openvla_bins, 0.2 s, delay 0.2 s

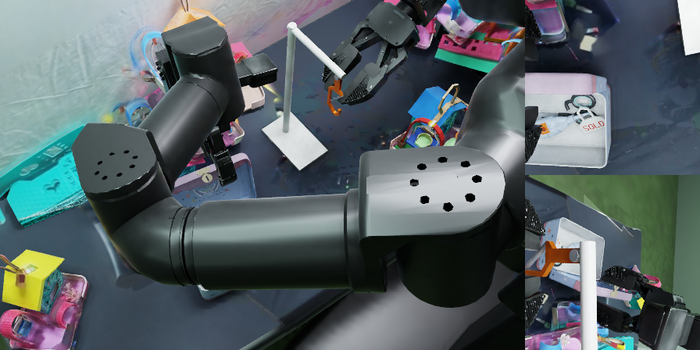R 130 -144 995, -66 73 18, -63 -66 40, 24. L -78 -12 1040, 11 65 75, 42 66 -63, 43. Camera 1084, 0 -46 -89

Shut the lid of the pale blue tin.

128 128 128 128 128 128 52 128 128 128 128 128 128 92
